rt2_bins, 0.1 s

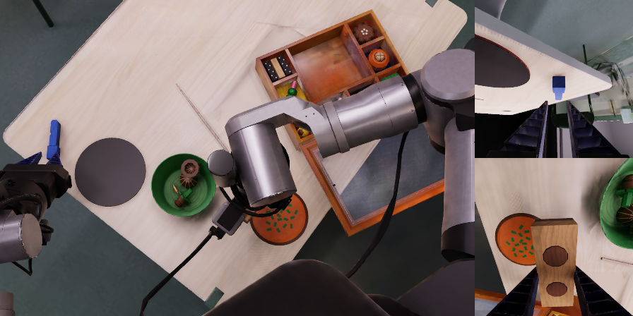R 313 -172 69, 1 0 -100, 94 35 1, 46. L 576 125 48, 53 -34 -78, 54 84 1, 29. Camera 136 -16 1105, 23 -14 -96, -54 -84 0

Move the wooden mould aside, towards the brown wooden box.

0 136 122 126 128 128 107 255 128 128 128 128 128 128 184
